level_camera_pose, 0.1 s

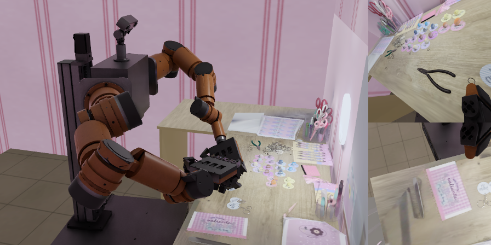R 94 730 1274, -14 97 18, -95 -9 -29, 51, tips -96 -74 149, -103 -125 153, -80 -144 150, -37 -90 43, -19 -109 34. L 198 838 1523, 29 88 37, 64 11 -76, 50, tips -96 74 149, -103 120 141, -79 144 150, -37 91 43, -18 109 35. Base. Camera 856, 0 34 94, 100 0 0
R523682569486597518405491471051t500500500i500500500m500500500r500500500l500500500 L550709631529588537564511424050t500500500i500500500m500500500r500500500l500500500 B500500500

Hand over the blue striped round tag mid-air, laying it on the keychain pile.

R523682569486597518405491471050i500499500 L549709631529588537563511423050m499501500
